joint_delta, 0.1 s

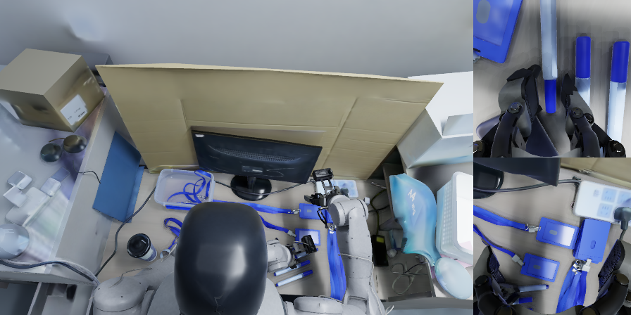R joints -74 -46 94 -112 -43 -1 79, 464 -350 212, 57 15 -81, 26 -96 1, 121. L joints 45 -110 -1 -57 52 11 -48, 249 -284 14, 18 -48 -86, -94 -35 0, 22. Camera 2 -38 1338, 47 3 -88, 7 -100 1

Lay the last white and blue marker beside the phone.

L497508498477499505485499
